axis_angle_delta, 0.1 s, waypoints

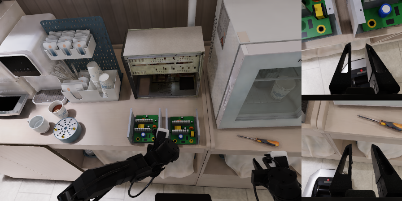R 211 -273 158, 82 4 -58, 5 -100 1, 27. L 300 49 75, 66 -16 -73, -24 -97 -1, 18. Camera 0 6 845, 56 12 -82, 4 -99 -12

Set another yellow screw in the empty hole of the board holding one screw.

right position: 0.0 0.0 0.1; rotation: 0.13 -0.53 0.84 0.2; gripper: 2.9
left position: -0.6 4.6 0.2; rotation: 0.02 -0.22 0.98 5.1; gripper: 2.1
